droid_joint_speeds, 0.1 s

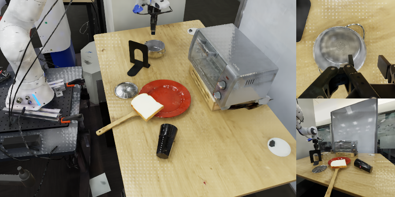R joints 18 36 12 -89 -7 125 45, 615 332 125, -3 1 -100, 24 97 1, 45. Camera 420 -932 902, 9 68 -73, 99 -13 -1

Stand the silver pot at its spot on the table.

[0.02, 0.01, -0.01, -0.01, 0.00, 0.03, 0.03, 0.48]
